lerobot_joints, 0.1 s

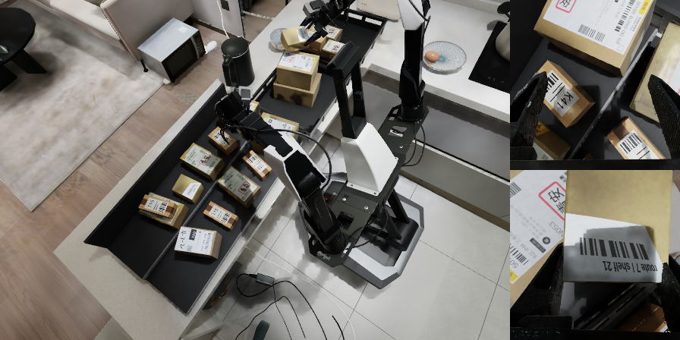R joints 7 89 -103 38 26 -46, 444 -215 240, 54 52 -66, 80 -55 23, 62. L joints -16 83 -90 30 -11 42, 423 209 220, 58 -44 -69, -77 -59 -26, 78. Camera -2 564 929, 33 -28 -90, -79 -60 -11
{"right_j1.pos": 7.0, "right_j2.pos": 88.5, "right_j3.pos": -102.6, "right_j4.pos": 38.1, "right_j5.pos": 26.0, "right_j6.pos": -45.6, "right_grip.pos": 61, "left_j1.pos": -16.2, "left_j2.pos": 82.9, "left_j3.pos": -90.5, "left_j4.pos": 30.3, "left_j5.pos": -10.9, "left_j6.pos": 42.2, "left_grip.pos": 78}

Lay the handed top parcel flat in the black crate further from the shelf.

{"right_j1.pos": -7.1, "right_j2.pos": 86.4, "right_j3.pos": -96.0, "right_j4.pos": 34.3, "right_j5.pos": 31.0, "right_j6.pos": -40.5, "right_grip.pos": 20, "left_j1.pos": -3.1, "left_j2.pos": 80.7, "left_j3.pos": -83.0, "left_j4.pos": 24.6, "left_j5.pos": -14.3, "left_j6.pos": 35.2, "left_grip.pos": 81}
